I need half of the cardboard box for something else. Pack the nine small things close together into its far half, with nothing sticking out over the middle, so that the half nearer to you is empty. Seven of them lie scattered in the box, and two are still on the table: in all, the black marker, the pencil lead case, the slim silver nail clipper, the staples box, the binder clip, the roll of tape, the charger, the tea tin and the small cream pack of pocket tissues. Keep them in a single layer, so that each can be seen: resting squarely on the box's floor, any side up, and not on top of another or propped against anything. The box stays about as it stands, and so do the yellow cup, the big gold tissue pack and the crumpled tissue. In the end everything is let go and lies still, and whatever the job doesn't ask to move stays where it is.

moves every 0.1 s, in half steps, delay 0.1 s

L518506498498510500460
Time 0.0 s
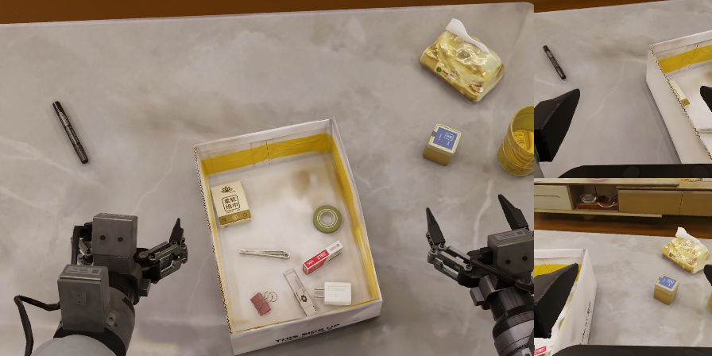C565 R562702336481525595598503519099e592680175 L455708331506557582600498494098e395670200

L535512494494522501460
L547518491490530503460e447444549
L553518491490534503472e441438562
L555518492491538505484
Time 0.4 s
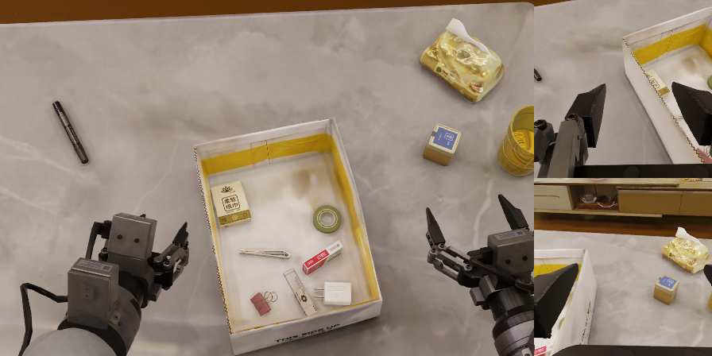C565 R562702336481525595598503519099e592680175 L467711328525562574595498470047e389664207

L555522490491538505492
L553522491491536507500e480478558
L553520491491536507500e483480567
L555518494491536507500
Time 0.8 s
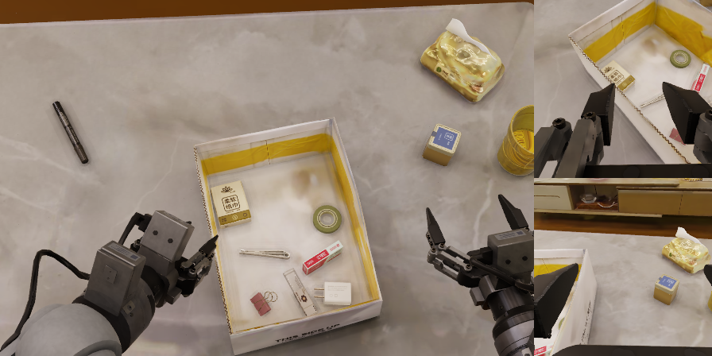C565 R562702336481525595598503519099e592680175 L480715326541568561584498445043e385659219

L555522494491536507500
L557520494493536507500e491480584
L553520493493536509500e488460599
L551520493493536509500
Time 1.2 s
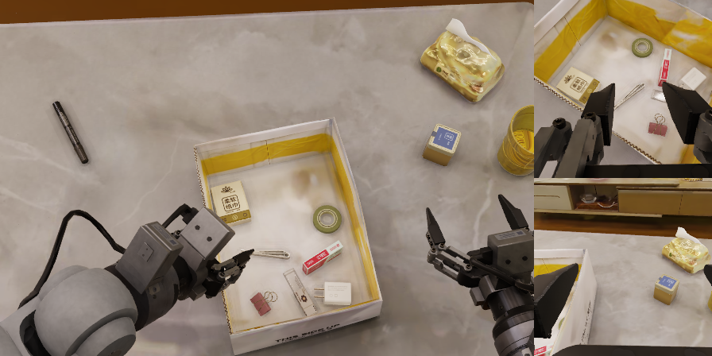C565 R562702336481525595598503519099e592680175 L491718324551572546569498427043e384657233

L553522493495536510500
L555522494495538512500e513464604
L553522493495538512500e519460609
L552520499497536512500
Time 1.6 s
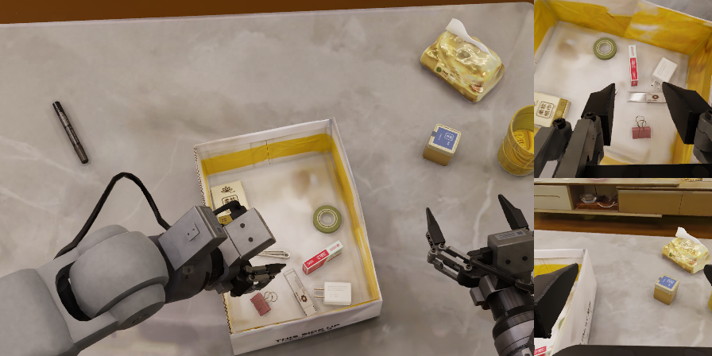C565 R562702336481525595598503519099e592680175 L503722321556578528546499411043e387651253

L553522495497536512500
L555522496497536512500
L549522497499534510500
L528516501499520506500
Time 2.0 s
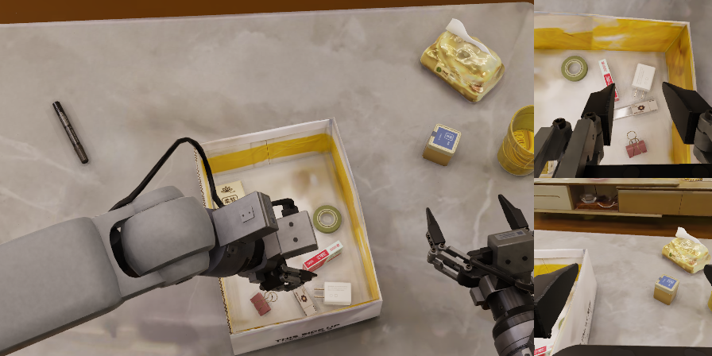C565 R562702336481525595598503519099e592680175 L516726319556582511520499402043e395645272

L522514500499516506500e529464553
L526514499499518508500e534454562
L528512501501520508500
L518512502501514506500
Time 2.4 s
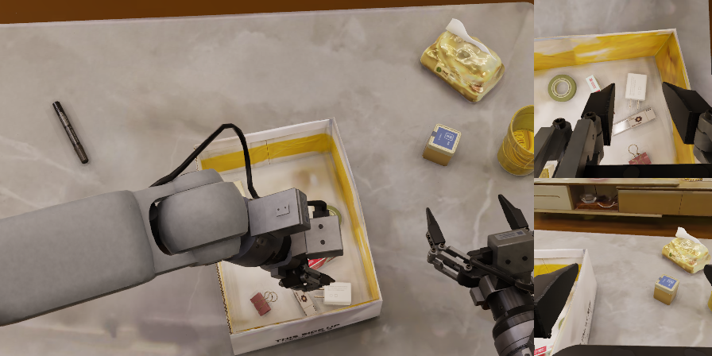C565 R562702336481525595598503519099e592680175 L522729318553585504507500400043e401641282

L510508501500506502500
L508508501500506502500e517462528
L508510501500508502500e523454535
L508510505502508504500
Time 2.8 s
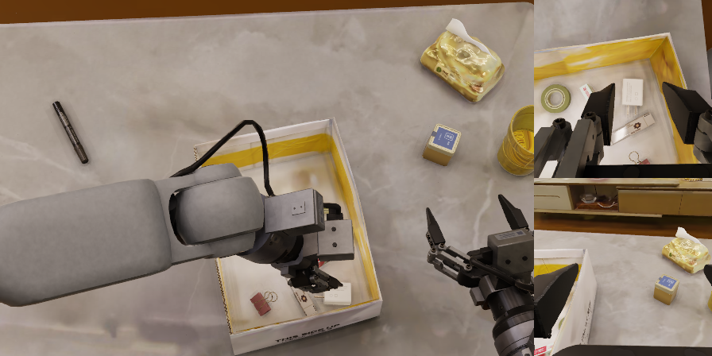C565 R562702336481525595598503519099e592680175 L524730317553585501502500400043e405638286

L506512503502506504500
L508512499500506502500
L508510501500506502500e524466525
L504506502e518466522
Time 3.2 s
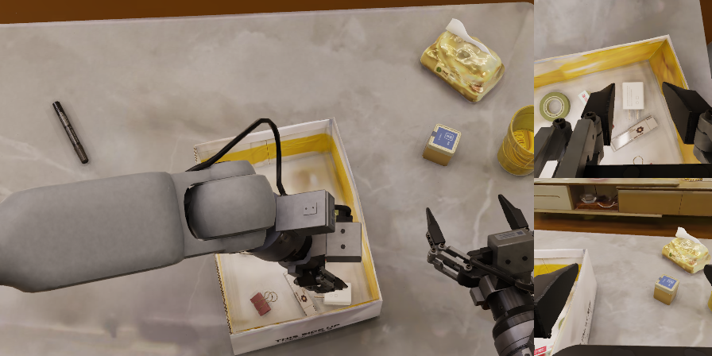C565 R562702336481525595598503519099e592680175 L526732317552586498498499400043e408634291

L497502506
L496502504
hold
hold
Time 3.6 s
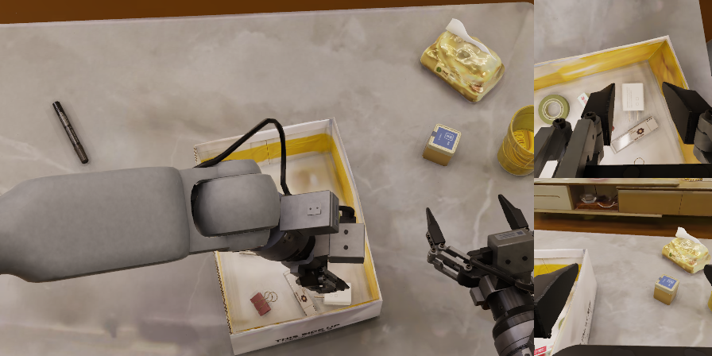C565 R562702336481525595598503519099e592680175 L526732317551586498497500400043e410632292

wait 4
L500530502
L500560502
L498552496
L501552494
L504562500500498500500e523516512
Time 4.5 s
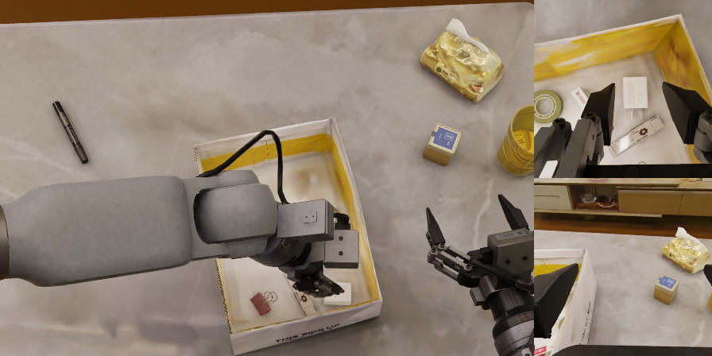C565 R562702336481525595598503519099e592680175 L526741319551586499498501400043e412636293

L499580494e529524513
L496552498
L498550498
L504556496
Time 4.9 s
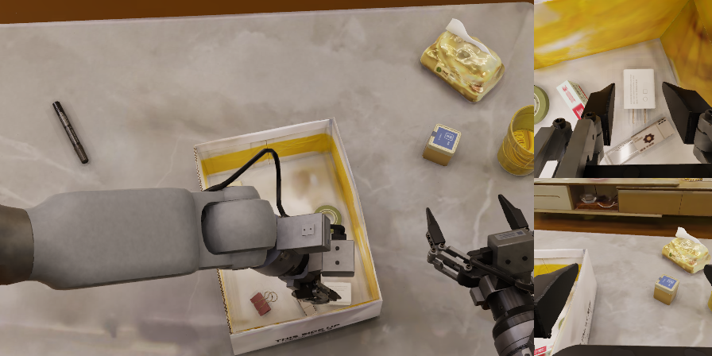C565 R562702336481525595598503519099e592680175 L526753319551586500499500400043e416640294

L501554490
L500538496
L502528500
L502518496500500500475
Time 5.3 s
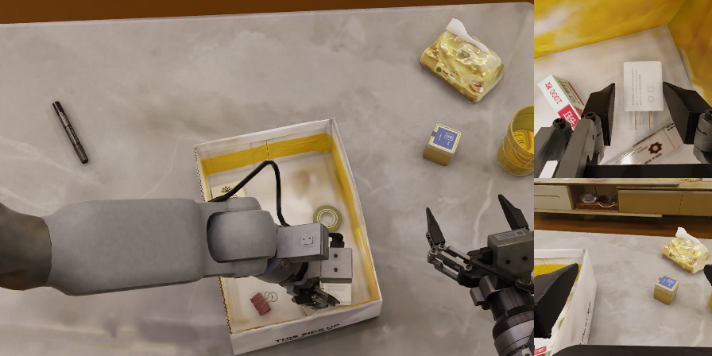C565 R562702336481525595598503519099e592680175 L526761318551586499499500400043e418644295

L501508494500500500475
L502502496500500500482
L504502496500500500486
L505502494500500500486
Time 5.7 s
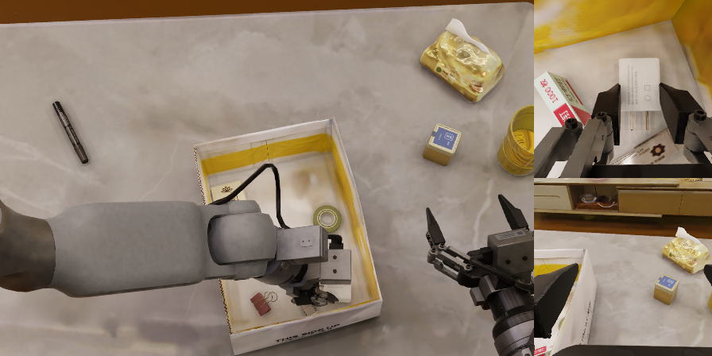C565 R562702336481525595598503519099e592680175 L525762318551586500499500400032e418644295

L503502494500500500486
L503490494
L503478494
L502462498
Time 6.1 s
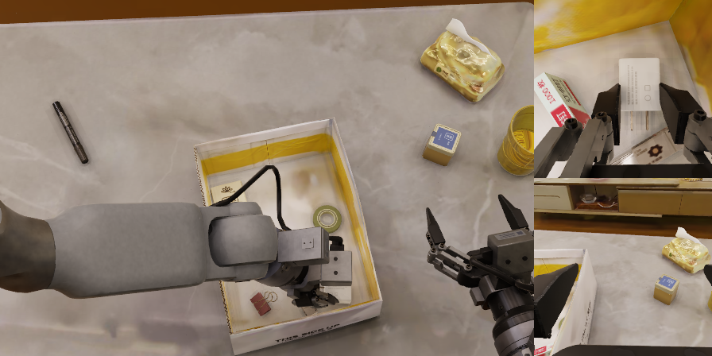C565 R562702336481525595598503519099e592680175 L525761316550586499499500400032e418644295

L503450506
L504466504
L504484500
L500496500
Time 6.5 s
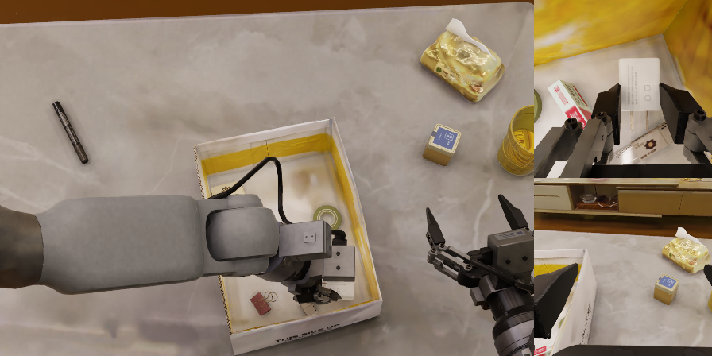C565 R562702336481525595598503519099e592680175 L526755317550586500499500400032e416641295

hold
Le502490504
Le502490504
hold
L504498500
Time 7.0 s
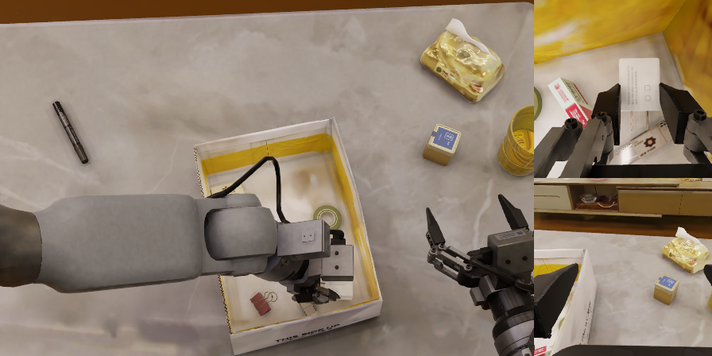C565 R562702336481525595598503519099e592680175 L525755317550586500499500400032e416640295

hold
hold
hold
hold
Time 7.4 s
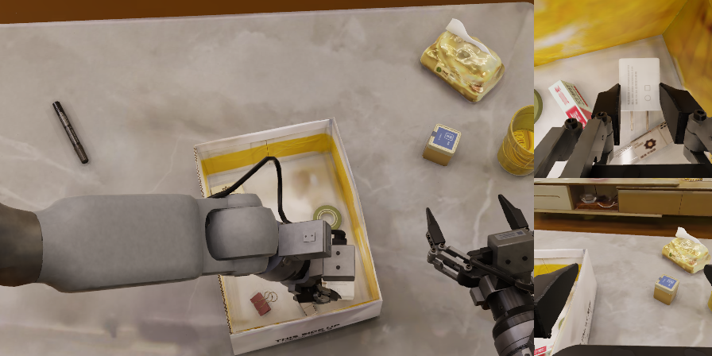C565 R562702336481525595598503519099e592680175 L526755317551586500499500400032e416639295

hold
L491480513500498500490
L481460526500496500490
L469462549500492500490
L464476561500490500490
L459488564500488500490
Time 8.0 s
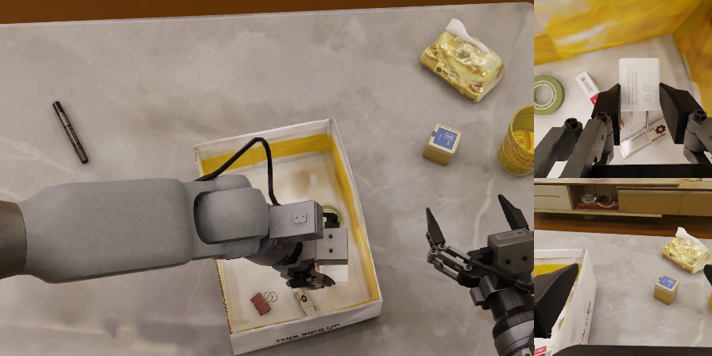C565 R562702336481525595598503519099e592680175 L520749326551586502504500400032e413635294

L457492570500488500490
L457496570500488500490
L454498572502488500490
L455502570502488500490
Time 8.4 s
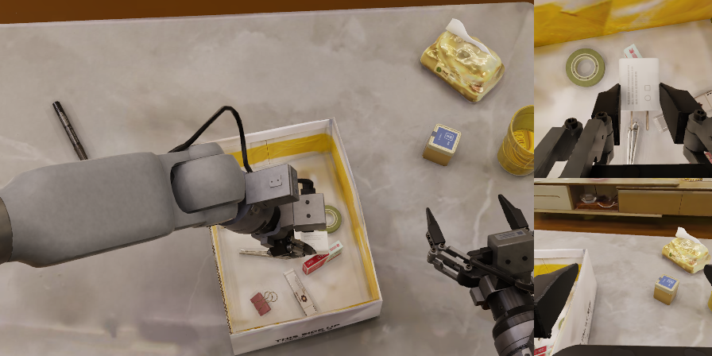C565 R562702336481525595598503519099e592680175 L512748338551586505511500401032e412634293

L455506570500486500490
L457510570500486500490
L459524562500488502490
L465534549500492502490
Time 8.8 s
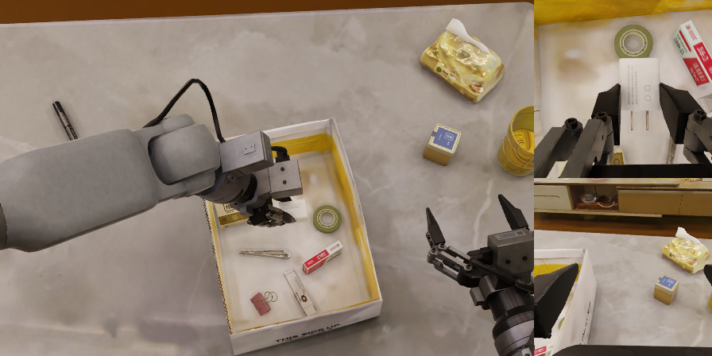C565 R562702336481525595598503519099e592680175 L505750350550586509518500402032e412634293

L474534538500494500490
L475528532500494500490
L482520520
L491520509
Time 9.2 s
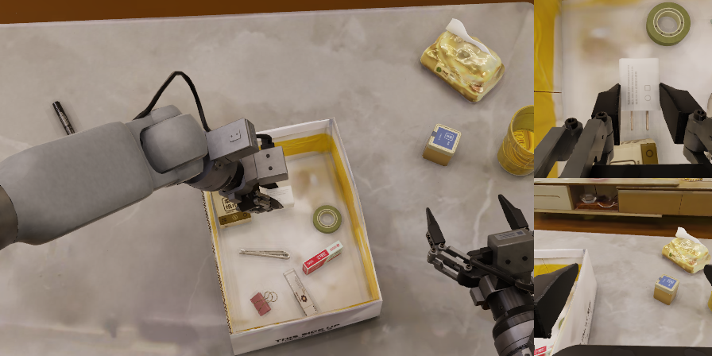C565 R562702336481525595598503519099e592680175 L502755356550586511521500402032e414637294

L496522504
L496524500
L494522501
L494520501
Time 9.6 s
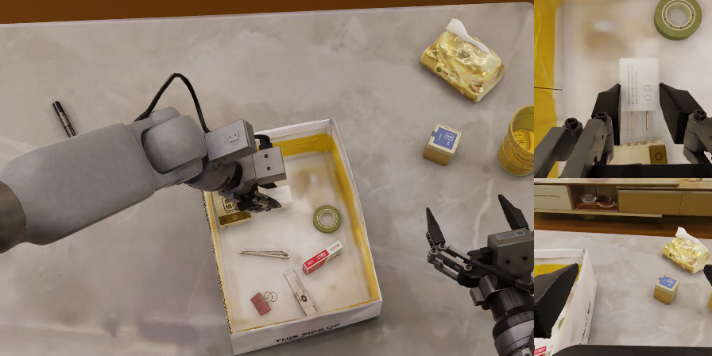C565 R562702336481525595598503519099e592680175 L502758356550586511521500402032e415639294

L494520501500498502490
L494520499
L496518500
L496512500498498500514
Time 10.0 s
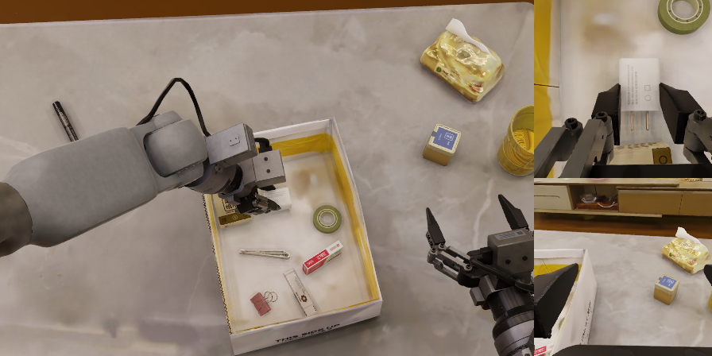C565 R562702336481525595598503519099e592680175 L501761356550586511522500402032e416641295

L496506502500498500507
L496502500500500500505
hold
hold
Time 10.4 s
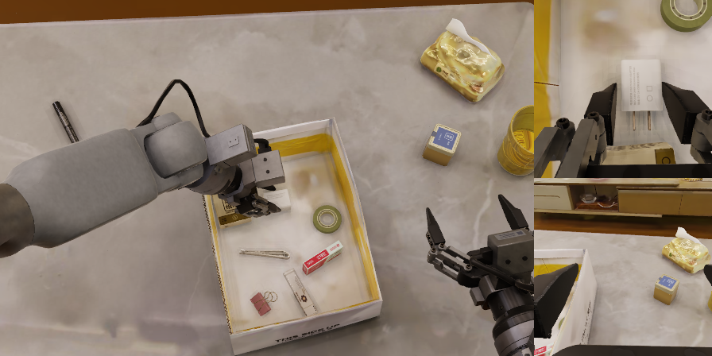C565 R562702336481525595598503519099e592680175 L501761357550586511522500402040e416641294

L498502500
L498502500
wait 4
L502480498
L506458497500498500500
L537458492500492498518
L566470485500488498518
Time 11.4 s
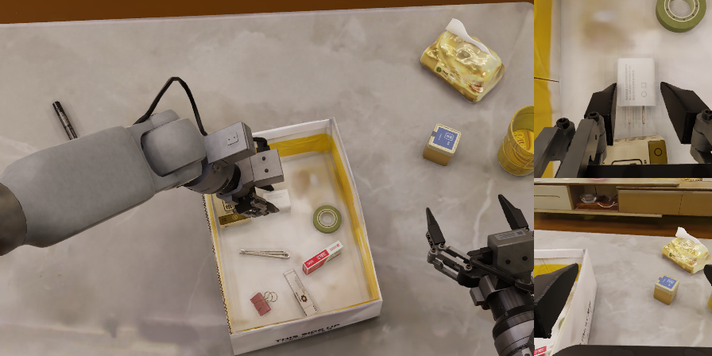C565 R562702336481525595598503519099e592680175 L503756356548586514527500404049e415640294

L563484474500492498514
L559490474500494498500
L548494479500492500500
L550496479498494500500
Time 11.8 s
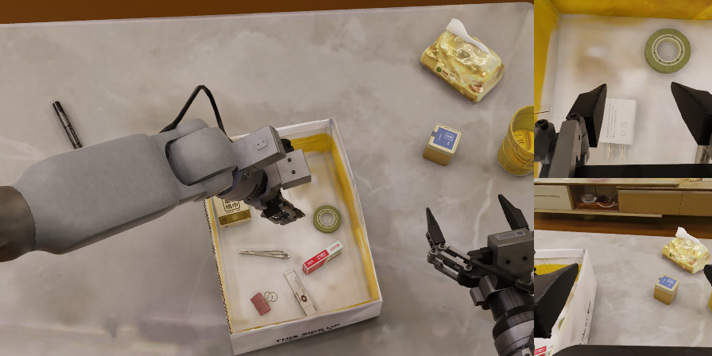C565 R562702336481525595598503519099e592680175 L513755353547586517533500406057e417641295

L542496482498494498500
L527496491
L521498490500498500500
L521496492e513490511
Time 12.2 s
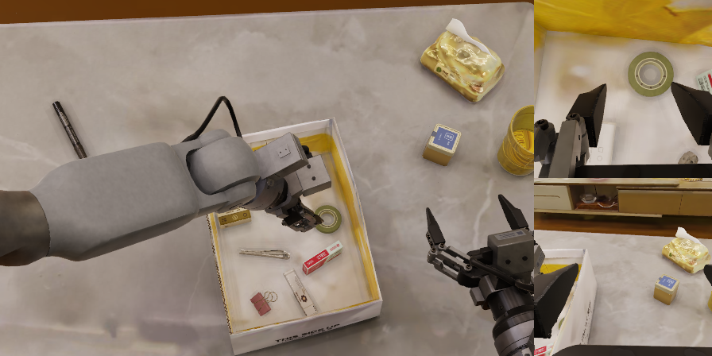C565 R562702336481525595598503519099e592680175 L517754351547586518536500407057e419642295

L523496488500498500500e515486514
L519496494500498500500
L517496494500498500500
L517498494
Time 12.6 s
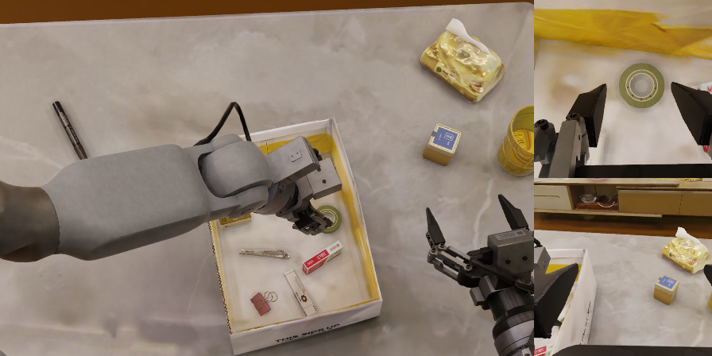C565 R562702336481525595598503519099e592680175 L521754350547586519538500408057e421641297

L517498494500498500500
L513498493e509488509
L507498495e507484509
hold
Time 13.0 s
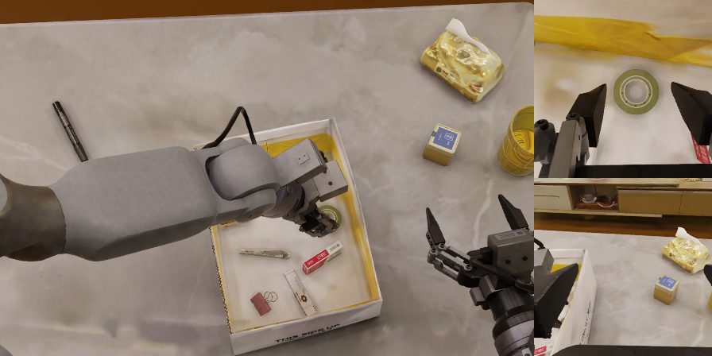C565 R562702336481525595598503519099e592680175 L523754349547586519539499408057e422641298

hold
hold
hold
hold
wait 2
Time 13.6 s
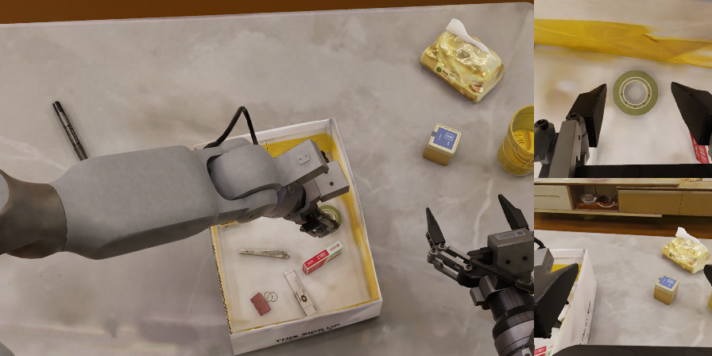C565 R562702336481525595598503519099e592680175 L523754349547586519539500408057e423641298

hold
L498518502
L498536502
L494544499
L494542499
L496532502
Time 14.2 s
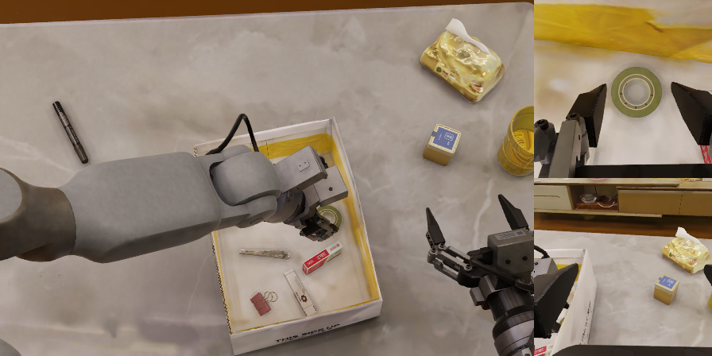C565 R562702336481525595598503519099e592680175 L523760349547586520539500408057e424643298

L496526502
L496516500500498500475
L496508500500498500475
L498504500500500500481e502494502
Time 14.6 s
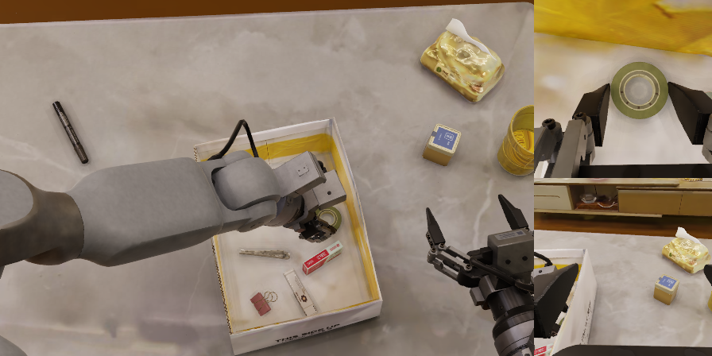C565 R562702336481525595598503519099e592680175 L523763350547586520539500408047e425645298

L498502500500500500486e502494504
L496504500500500500486
L496502500500500500486
L498490500
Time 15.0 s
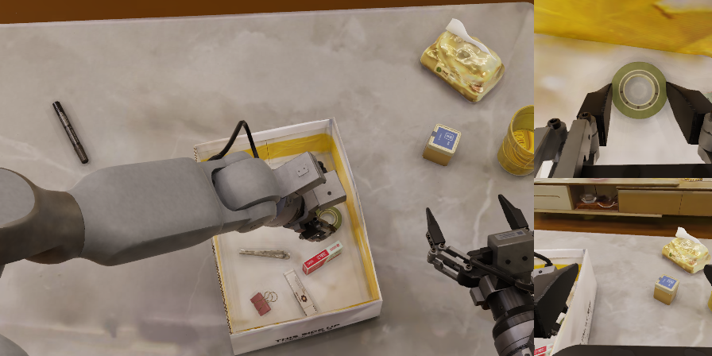C565 R562702336481525595598503519099e592680175 L523763349547586520539500408047e425644298

L498478500
L498462500
L502452502
L506466503
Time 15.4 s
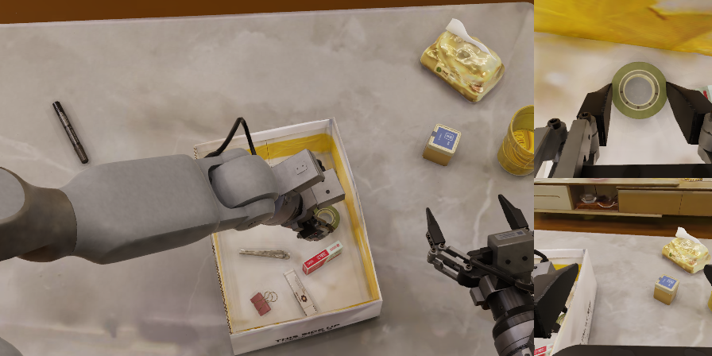C565 R562702336481525595598503519099e592680175 L522757349546586520539500408047e424642298

L506484503
L502496500
L502496500
L502496500
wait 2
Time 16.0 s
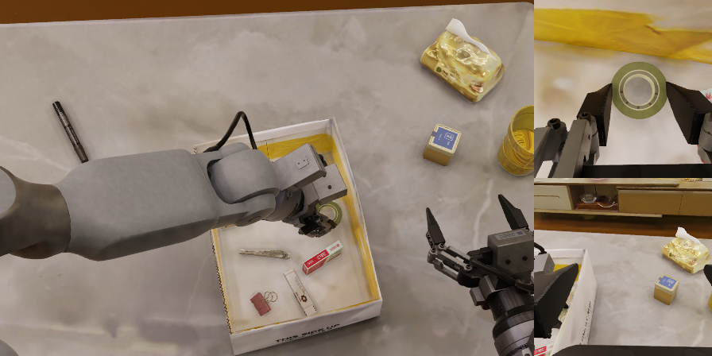C565 R562702336481525595598503519099e592680175 L523756349547586520539500408047e423641298

hold
hold
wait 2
L496470504500496500490
L491440507500494500490
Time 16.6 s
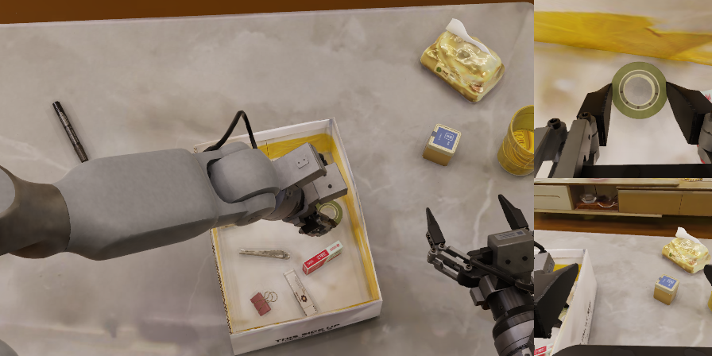C565 R562702336481525595598503519099e592680175 L522755349546586520540499408047e422639298

L491432531502482498490
L491442549500468498490
L490480555500464500490e511492507
L494506560500464500490e527502515
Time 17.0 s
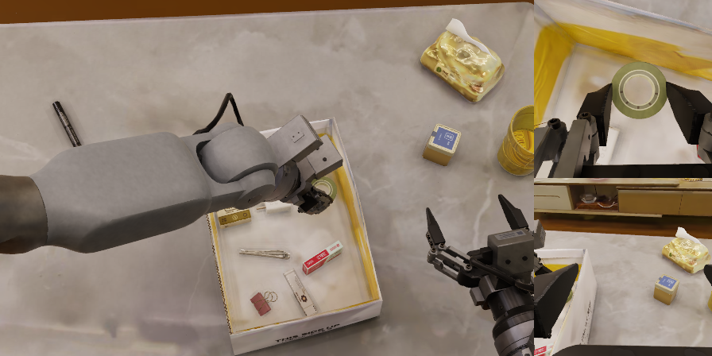C565 R562702336481525595598503519099e592680175 L519744358542586529558499418047e420637298

L495542550500474502490
L496554540500482500490
L499556526500488500490
L500544522500490500490e531518509
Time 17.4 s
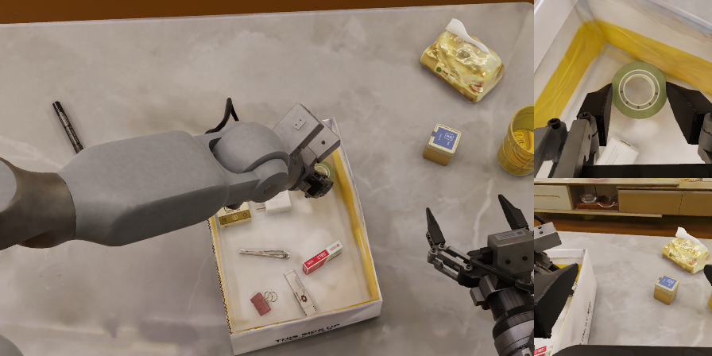C565 R562702336481525595598503519099e592680175 L519754366537586535569499428047e426640300

L500526516500494500490e523502510
L497524510
L499522510
L502524504
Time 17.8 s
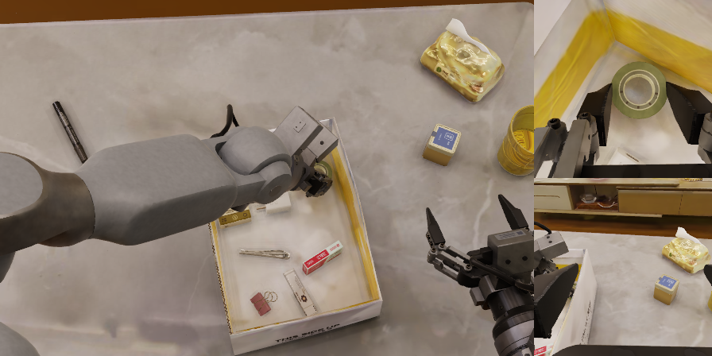C565 R562702336481525595598503519099e592680175 L519758368537586536571500429047e429643301

L502524498
L502520500
L502518500
L502518500
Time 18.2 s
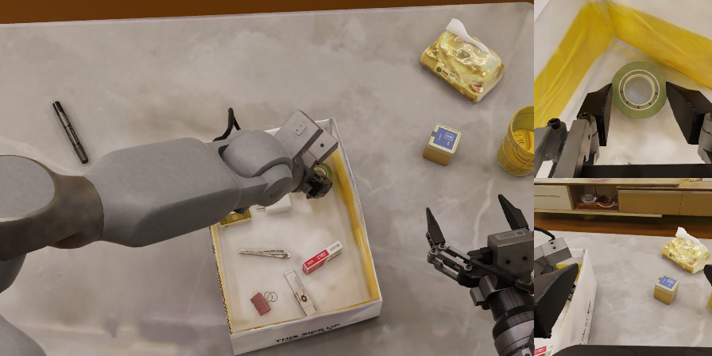C565 R562702336481525595598503519099e592680175 L519761369537586536571500429047e431644301

L502518502
L502514500500500500514
L500508498500498502507
L500504498500500502505
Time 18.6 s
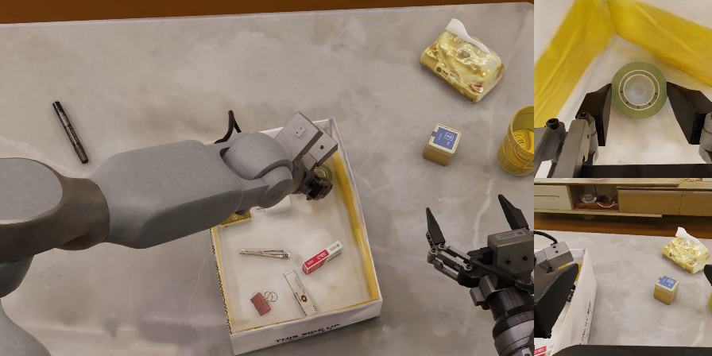C565 R562702336481525595598503519099e592680175 L519763369536586537571500430054e432646301

L504502496
L504502496
L502502496
L502502498
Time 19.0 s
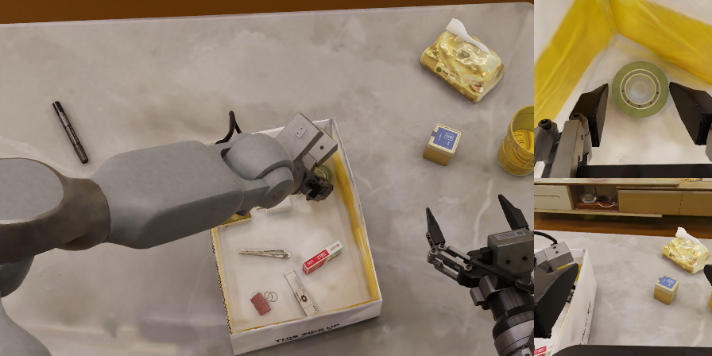C565 R562702336481525595598503519099e592680175 L519763369536586536571500430054e432646301

hold
hold
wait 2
L498468500
L500434500
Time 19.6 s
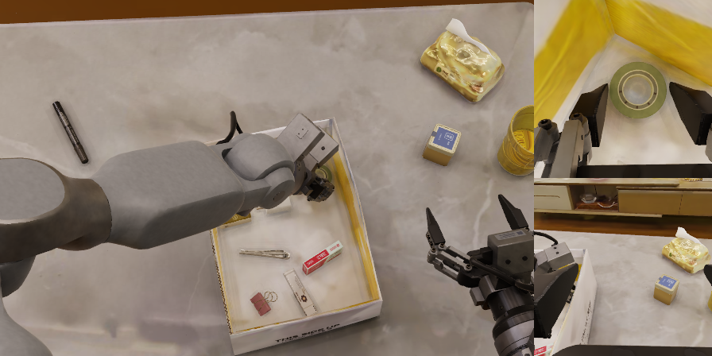C565 R562702336481525595598503519099e592680175 L518760368535587535571500429054e430642301

L504392504502500498474
L508374503502500498474
L478384498500492498481
L452396493500486498495
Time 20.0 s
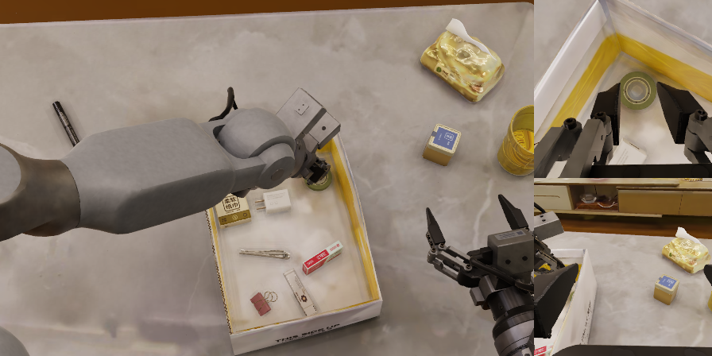C565 R562702336481525595598503519099e592680175 L517741368535586537573500432029e424634300

L432432497498480500500e450440481
L441456504498480500500e469448487
L437472510500480504500
L451484507500486502500
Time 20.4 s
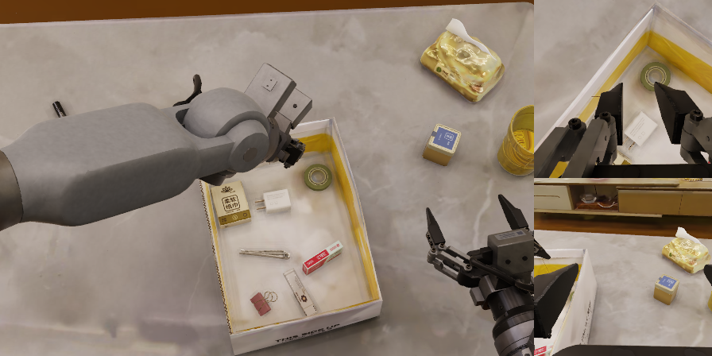C565 R562702336481525595598503519099e592680175 L502731369528587540583500444029e415625297

L453488509498484500500
L442490512498478500500e483472490
L428486519500476502500e481466488
L448488513500486504500
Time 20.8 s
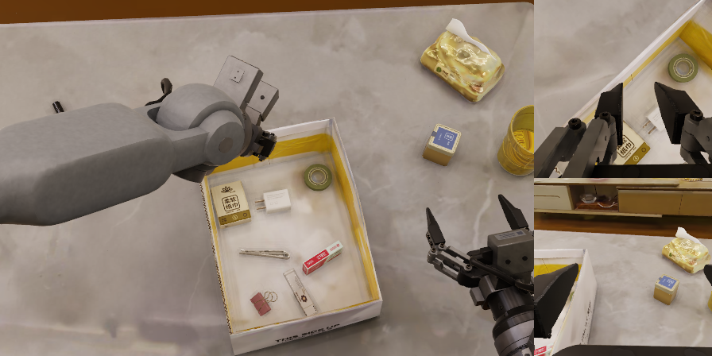C565 R562702336481525595598503519099e592680175 L490729371521588542590500456029e411622294

L448494513498484502500
L438498516498478500500
L421496524498474502500
L448494519500482500500e492482495
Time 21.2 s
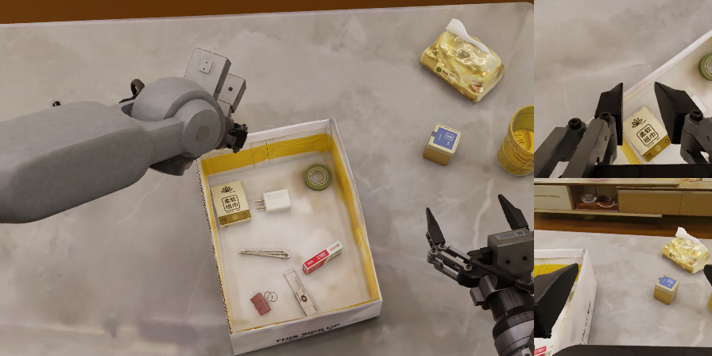C565 R562702336481525595598503519099e592680175 L479730373514589542595500468029e408620292

L452492517500482500500e494480495
L436494519498478502500
L423496522498474502500
L442496518500482502500
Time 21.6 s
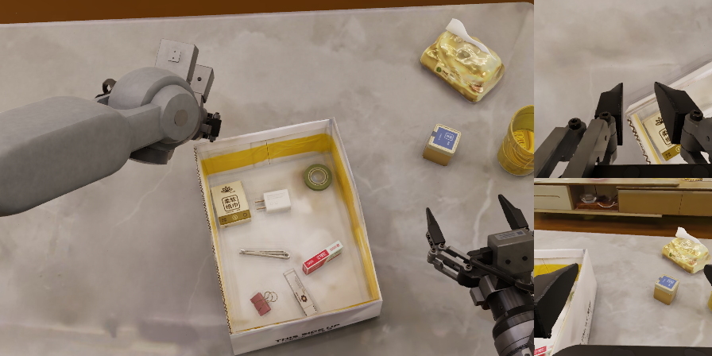C565 R562702336481525595598503519099e592680175 L467730376508590542598500482029e406618290

L446496517500482500500
L438496518498478500500
L421496524498474500500
L446496519500482500500
